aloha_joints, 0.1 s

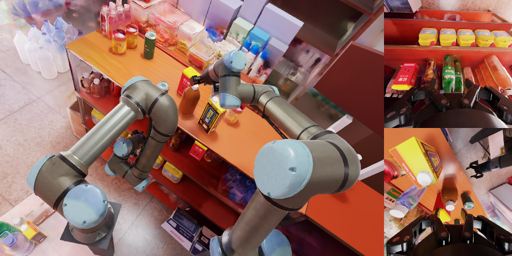R joints 107 -73 97 -144 -84 -10, 625 49 1020, 44 25 -87, -49 87 0, 63. L joints 65 -12 126 -254 -88 -1, 533 213 595, 71 -29 -64, 38 93 0, 87. Camera -169 152 1730, 59 -12 -79, 15 -95 26
[1.134, -0.212, 2.200, -4.441, -1.542, -0.021, 0.99, 1.859, -1.271, 1.693, -2.517, -1.471, -0.182, 0.71]

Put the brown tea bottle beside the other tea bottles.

[1.134, -0.212, 2.200, -4.441, -1.542, -0.021, 1.00, 1.864, -1.231, 1.688, -2.553, -1.474, -0.177, 0.71]
